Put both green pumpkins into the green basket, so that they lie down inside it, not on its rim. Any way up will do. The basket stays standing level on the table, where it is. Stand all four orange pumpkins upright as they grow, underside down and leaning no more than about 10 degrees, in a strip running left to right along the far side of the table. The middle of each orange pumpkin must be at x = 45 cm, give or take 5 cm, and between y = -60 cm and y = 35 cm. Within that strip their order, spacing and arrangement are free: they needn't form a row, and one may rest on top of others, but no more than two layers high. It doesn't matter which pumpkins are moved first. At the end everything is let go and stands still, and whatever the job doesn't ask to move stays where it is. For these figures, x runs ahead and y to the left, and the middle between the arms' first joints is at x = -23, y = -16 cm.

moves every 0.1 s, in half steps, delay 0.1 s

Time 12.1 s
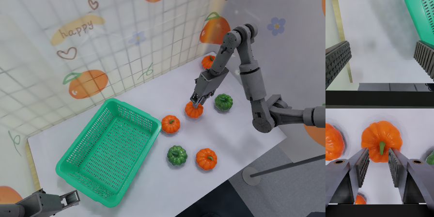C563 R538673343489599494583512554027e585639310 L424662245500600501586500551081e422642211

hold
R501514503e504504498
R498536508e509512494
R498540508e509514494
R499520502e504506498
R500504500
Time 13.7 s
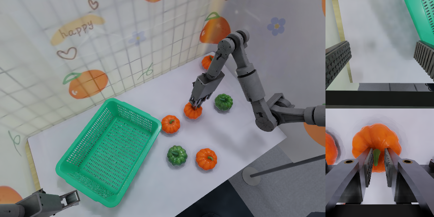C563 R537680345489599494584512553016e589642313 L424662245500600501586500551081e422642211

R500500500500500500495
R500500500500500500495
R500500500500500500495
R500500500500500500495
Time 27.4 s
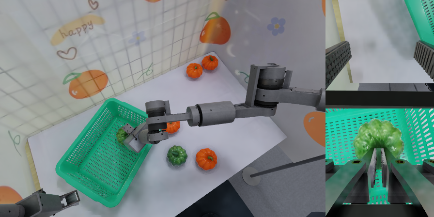C563 R466678309462588528563502578007e567605309 L424662245500600501586500551081e422642211

R499504502
R500504500
R501506498
R501504498500498500523
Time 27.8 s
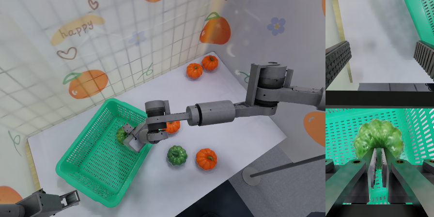C563 R466679310462588528563502578007e566604310 L424662245500600501586500551081e422642211

R502502501500500500523e499488506
R500502500500500500517e498486503
R500498504
hold
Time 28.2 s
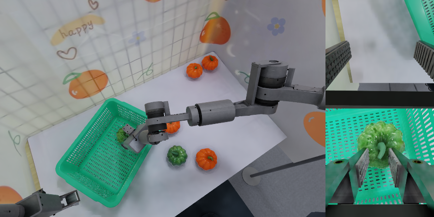C563 R466679309462588528562502578028e566603310 L424662245500600501586500551081e422642211

hold
hold
R498472499e497488501
R497406501e492466502
R497358501e490452505
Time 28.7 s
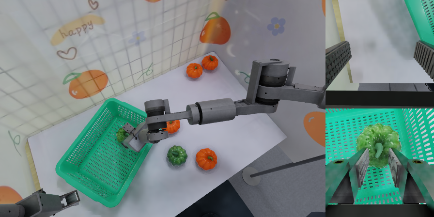C563 R466674310463588528562502578028e566601310 L424662245500600501586500551081e422642211

R497380498e492458502
R496448500e496480500
R499492502
hold
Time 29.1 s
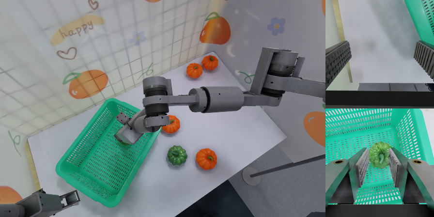C563 R466655309461588528562503578028e565595311 L424662245500600501586500551081e422642211

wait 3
R506500494496502500500e501500503
R523504481487506499500e508506514
R549508469479512497500e518512532
R575510457472516492500e527518544
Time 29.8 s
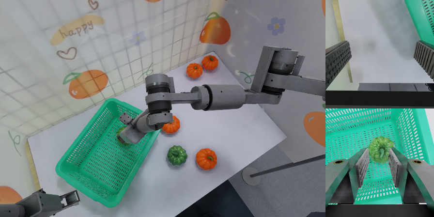C563 R470656306463590523565507575028e566596314 L424662245500600501586500551081e422642211

R602512447467518489500e535524554
R628512447465520484500e544528562
R653514452470518477500e549528562
R670512458476514474500e554528561
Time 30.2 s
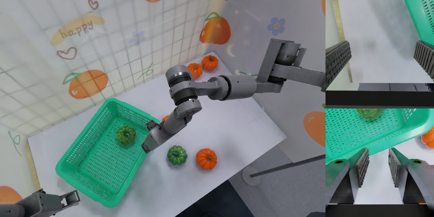C563 R495659294476597503577517562028e574601326 L424662245500600501586500551081e422642211

R675512470482512473500e555528556
R670508481487510471500e553524548
R651506493494506475500e544520539
R615504499498504480500e535514528
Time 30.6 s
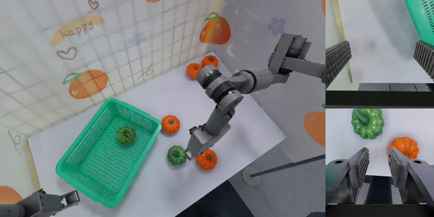C563 R533661287497600492585507553028e585606336 L424662245500600501586500551081e422642211

R567502501498502487500e520508517
R522502502e509504508
R504502500
hold
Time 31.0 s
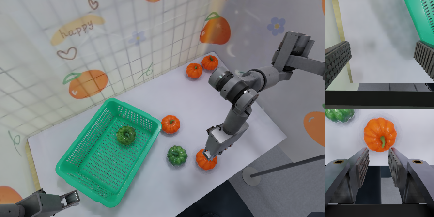C563 R545661287505599491586501551028e590609340 L424662245500600501586500551081e422642211

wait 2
R502538504e515522502
R514612508e542564504
R524624507e550572502
R518560501e526536499
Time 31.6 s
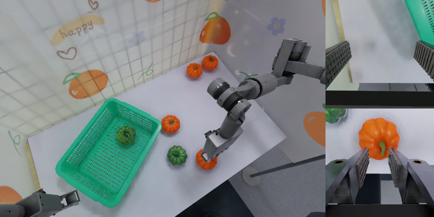C563 R547676288504599491586501551028e594615340 L424662245500600501586500551081e422642211

R505510499
hold
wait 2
R500502500500500500495
R497504501500500500495
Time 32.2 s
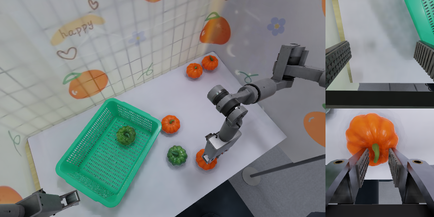C563 R548681289505599491586500551028e597619340 L424662245500600501586500551081e422642211

R497504501500500500495
R497504501500500500493
R499504502500500500495
R500506500500500500493
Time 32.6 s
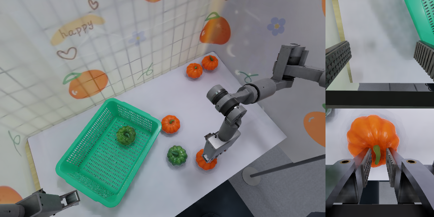C563 R548681289505599491586501551018e597619340 L424662245500600501586500551081e422642211

R498506499500500500494
R497504501500500500495
R499502502500500500495
R500502500500500500495
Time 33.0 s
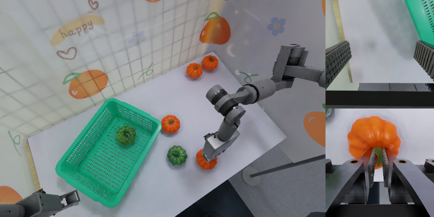C563 R547682289505599490586501551009e597619340 L424662245500600501586500551081e422642211

R500500500500500500495
R500500500500500500495
R500500500500500500495
R500500500500500500495
R500500500500500500507
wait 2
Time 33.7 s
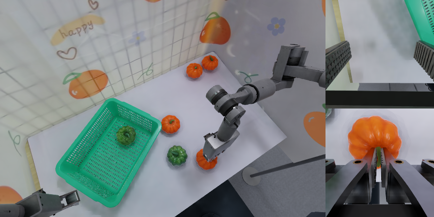C563 R547682289505599490586501551005e597619340 L424662245500600501586500551081e422642211

hold
R496460500e487478502
R491370499e459430506
R493308500e446394505
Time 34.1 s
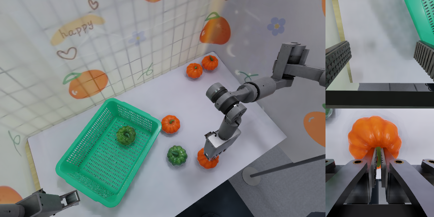C563 R548674289506599491586499551005e595616341 L424662245500600501586500551081e422642211

R499344502e460410501
R499434502e484460500
R498488499
hold
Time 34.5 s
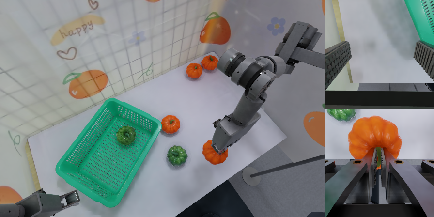C563 R548650289505599490586501551005e588602341 L424662245500600501586500551081e422642211

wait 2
R491498504501504503500e500500500
R463496511498514508500e498504499
R428492522496528514500e498508496
R398486537494542517500e495510492
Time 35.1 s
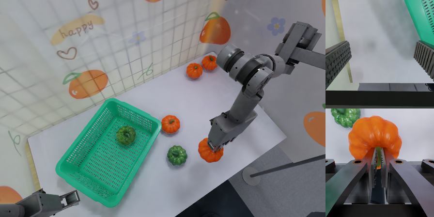C563 R541649291500599490590505544005e587602341 L424662245500600501586500551081e422642211

R381480557492554521500e494514491
R372478584491564523500e496516491
R376482612492570521500e495518490
R390490639491574518500e495518490
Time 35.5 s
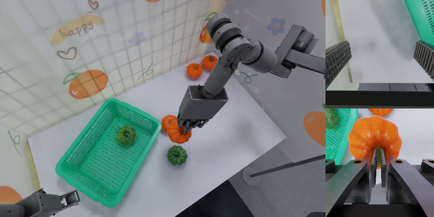C563 R515645307478597490597522501005e587605339 L424662245500600501586500551081e422642211

R414504658489576514500e496520491
R443522671490578508500e496520488
R477544673490578501500e496520488
R508562661489572496500e497520489
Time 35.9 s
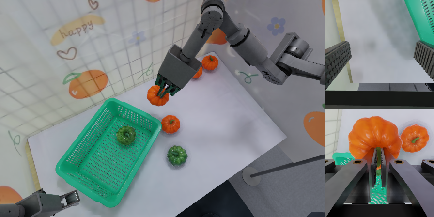C563 R498647343466594502578529445005e585609337 L424662245500600501586500551081e422642211

R534578642491564492500e498518492
R551586617490556489500e500520493
R561590593489548487500e498516492
R562584568492540486500e498512492
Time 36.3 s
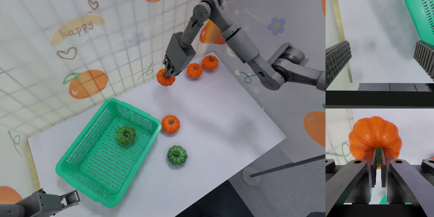C563 R506663374475596510544521413005e585613335 L424662245500600501586500551081e422642211

R555570545494530487500e499510495
R543554526494520491500e499508497
R525532513496512495500e499504497
R508512502e498500499
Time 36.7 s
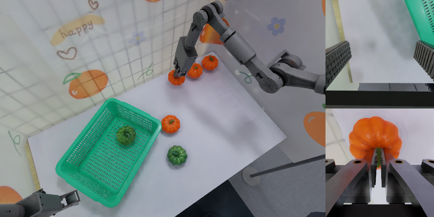C563 R517677383485598510527514405005e585615334 L424662245500600501586500551081e422642211

hold
hold
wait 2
R500508500
R500516500
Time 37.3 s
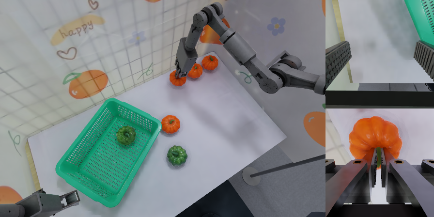C563 R517679384486598510525513404005e585616334 L424662245500600501586500551081e422642211

R500512500
R500506500
R500502500500500500524
R500502500500500500524
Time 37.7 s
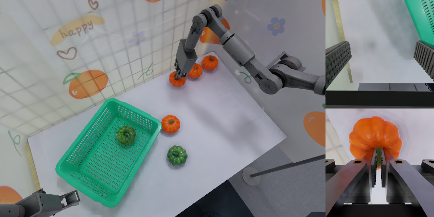C563 R517680384486598510525513404008e585616333 L424662245500600501586500551081e422642211

R500502500500500500518
R501500498500500500505
R500488500
R500476500
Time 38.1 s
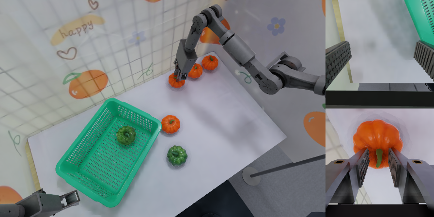C563 R517680384486599510525513404027e585616333 L424662245500600501586500551081e422642211

R500484500
R499484502
R500476500
R500472500
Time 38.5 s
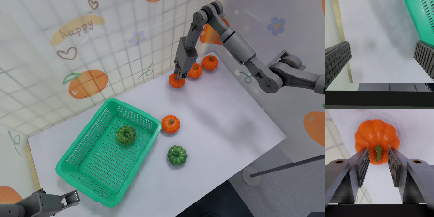C563 R517676383486599510526513404027e584615334 L424662245500600501586500551081e422642211

R499472502
R500482500
R500492500
hold
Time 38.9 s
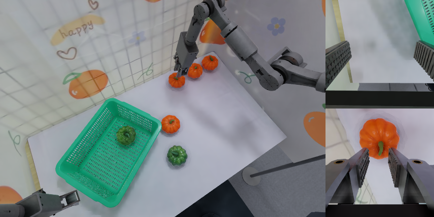C563 R517671383486598510526514404027e584612334 L424662245500600501586500551081e422642211

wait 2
L500500500500500500460
L500500500500500500460
L500500500500500500460
L500500500500500500476
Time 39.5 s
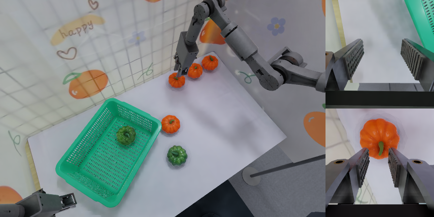C563 R517671383486598510526514404027e584612334 L424662245500600501586500551043e422642211

L500500500500500500495
hold
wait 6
L511500513e504498509
L544498547502502497500e514492534
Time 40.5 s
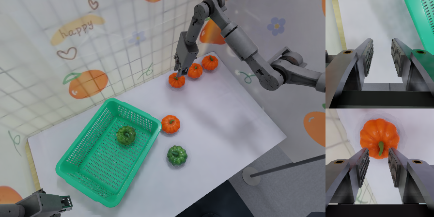C563 R517671383486598510526514404027e584612334 L424662245499600500586501551026e423642212

L584494588502506492500e531482565
L626488616503508490500e546470591
L661480628502508492500e560458606
L688474623499506495500e575444615
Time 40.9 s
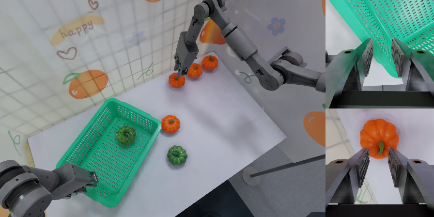C563 R517671383486598510526514404027e584612334 L445661265505600502587494549026e430637226

L701472605e586434613
L703474581498502503500e593426601
L690478556499500506500e596424588
L664484538499498509500e593428570
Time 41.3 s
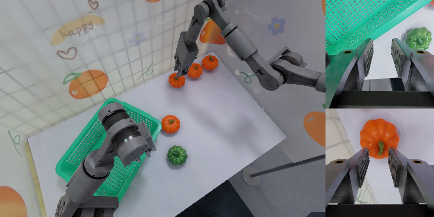C563 R517671383486598510526514404027e584612334 L489656286507600500587494548026e448624248

L632492521498494511500e581436551
L596496511501494510500e563450536
L552498506501498505500e538470518
L517498503e515488507
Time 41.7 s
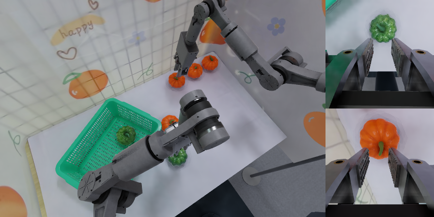C563 R517671383486598510526514404027e584612334 L515654290501600500586499551026e463612258

hold
hold
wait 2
L500504500500494500500e500502500
L498516503500482500500e498508496
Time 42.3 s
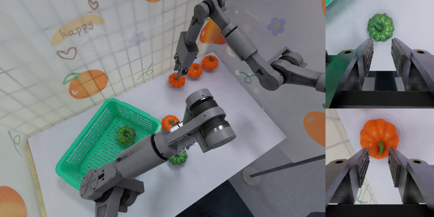C563 R517671383486598510526514404027e584612334 L516654291501600500585499552026e465611259

L494530506500468500500e492516493
L490542505500456500500e488522488
L487552506499448502500e485526486
L486554503499446502500e485526486
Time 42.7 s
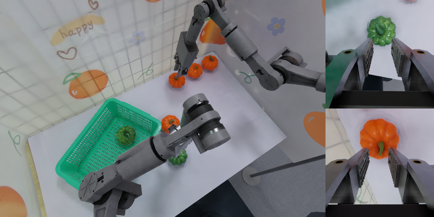C563 R517671383486598510526514404027e584612334 L515661292500600501567499574026e463614257

L486552503500450500500e484528483
L487548502500456500500e486526485
L488538500498464499500e488518488
L491522499498478499500e492510493
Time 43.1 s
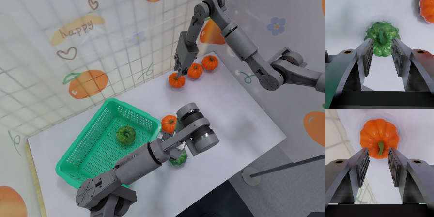C563 R517671383486598510526514404027e584612334 L512671293500600500535500594026e460619254

L496508500499494502500e499504497
hold
hold
hold
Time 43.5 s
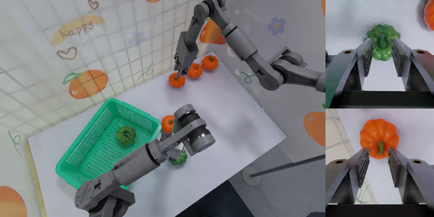C563 R517671383486598510526514404027e584612334 L511673293500600500529500596026e459621253

hold
L500516500e499510495
L501544498e498524487
L502548497e498528485
L500524496e500514493
L501504498
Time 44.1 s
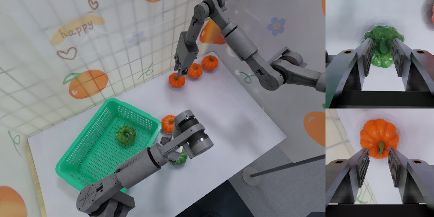C563 R517671383486598510526514404027e584612334 L511680293499600500529500596026e459624252

hold
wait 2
L500502500500500500495
L500504500500500500495
L500504500500500500495
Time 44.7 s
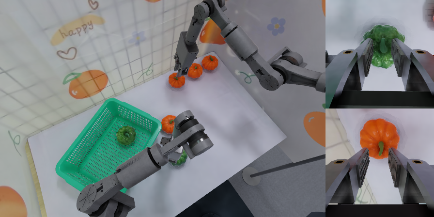C563 R517671383486598510526514404027e584612334 L511680293499600500529500596024e459624251

L500506500500500500493e484484504
L502506501500500500493e481478505
L495504501502498501493
L500504500500500500494
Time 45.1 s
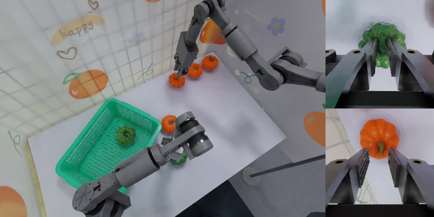C563 R517671383486598510526514404027e584612334 L512682293500600500530500595014e458622252

L501504498500500500495
L500502500500500500495e491488504
L500502500500500500495e491488504
L497502501500500500495
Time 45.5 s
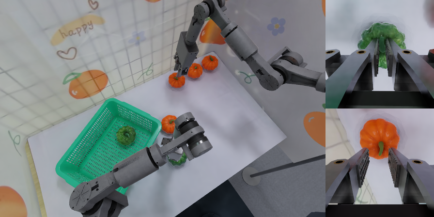C563 R517671383486598510526514404027e584612334 L512682293500600501530499596008e456621252

L498502499500500500495
L500500500500500500495
L500502500500500500495
L500502500500500500507
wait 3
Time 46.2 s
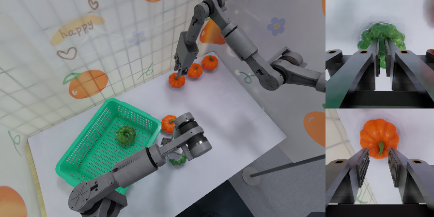C563 R517671383486598510526514404027e584612334 L512682293500600501530499596006e456620253

L500458504e507482511
L501368510500498500500e523444532
L504308505e536416545
L507342500e530428535
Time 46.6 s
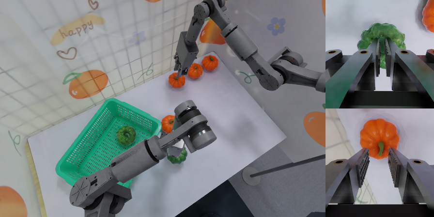C563 R517671383486598510526514404027e584612334 L511665293499600499528501596006e459615256

L506432501e514466515
L506488501
hold
hold
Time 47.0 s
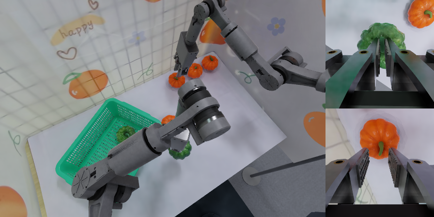C563 R517671383486598510526514404027e584612334 L512650293500600501529499596006e460608259

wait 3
L471500501498498499500e483508494
L399500497499488497500e439534473
L318506484500474496500e396562444
L276514461500464496500e378574419
L291518444500464500500e393566414
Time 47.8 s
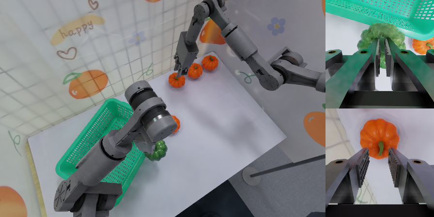C563 R517671383486598510526514404027e584612334 L484651291501600501516499599006e448615252

L361514451499476502500e432542438
L448508478500490500500e474518473
L490504497
hold
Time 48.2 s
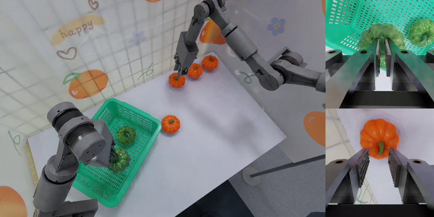C563 R517671383486598510526514404027e584612334 L459653283500600500501500600006e434624241

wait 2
L496530502498498499500e497518486
L483600501498494499500e490558452
L469650493499494502500e487584422
L471626482496496502500e492566432
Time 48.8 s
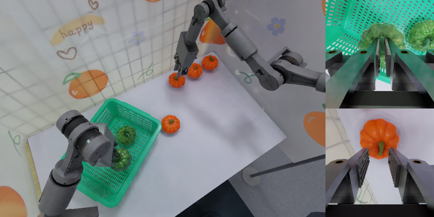C563 R517671383486598510526514404027e584612334 L458666285501600502499498600006e434630236

L486556485e497528470
L496510495
hold
hold
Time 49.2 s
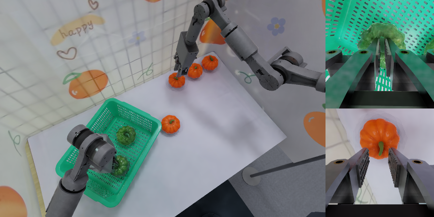C563 R517671383486598510526514404027e584612334 L455679282500600499497501600006e433637228

hold
L500502500
L500504500
L500504500
L500506500
L500506500
L500504500
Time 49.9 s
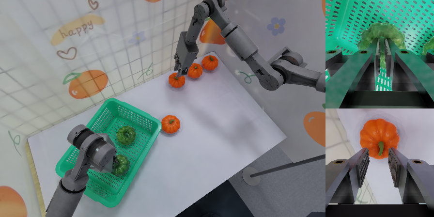C563 R517671383486598510526514404027e584612334 L455679283500600500498500600006e433638228

L500506500
L500506500
L500504500
L500504500
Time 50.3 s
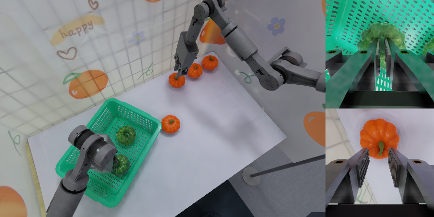C563 R517671383486598510526514404027e584612334 L455680283500600500498500600006e433638228

L500504500500500500523
L498502499500500500523
L501502498500500500517
L500502500
